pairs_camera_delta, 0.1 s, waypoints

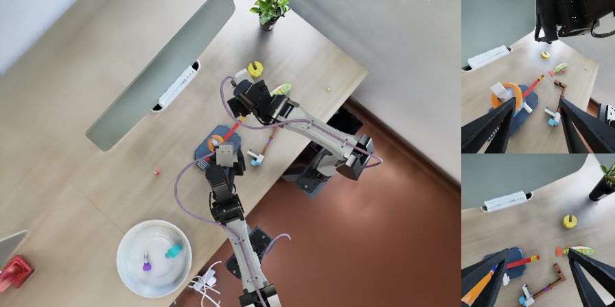R 42 -204 967, -32 -41 85, 85 -53 6, 87. L -2 -16 951, 13 -78 61, 98 1 -20, 62. Camera 1176, 0 -10 -100

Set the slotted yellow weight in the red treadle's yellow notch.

R: position x=+7 y=-49 z=+56 rotation rx=+0.2 ry=-1.8 rz=+0.1 grip=+1 | L: position x=+34 y=-8 z=+11 rotation rx=-11.9 ry=-2.2 rz=-4.3 grip=+1
